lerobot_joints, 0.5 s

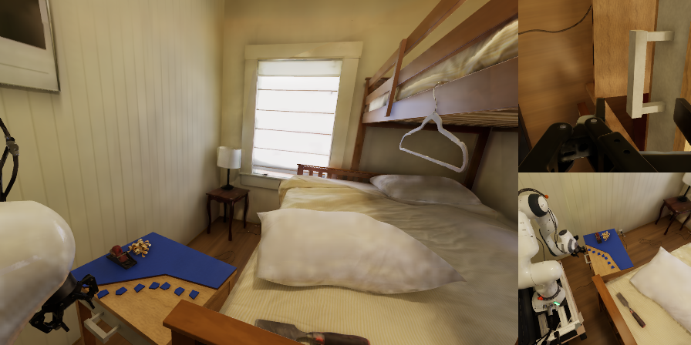R joints 84 41 -24 -145 -3 189 165, 273 349 -40, 26 -2 -97, 96 -7 26, 62. Camera 15 -280 538, 90 37 -24, 39 -92 7
{"j1.pos": 84.4, "j2.pos": 41.3, "j3.pos": -23.6, "j4.pos": -145.3, "j5.pos": -3.1, "j6.pos": 188.5, "j7.pos": 164.7, "grip.pos": 70}

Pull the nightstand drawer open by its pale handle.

{"j1.pos": 79.8, "j2.pos": 47.5, "j3.pos": -21.2, "j4.pos": -140.8, "j5.pos": -3.7, "j6.pos": 191.1, "j7.pos": 164.2, "grip.pos": 34}
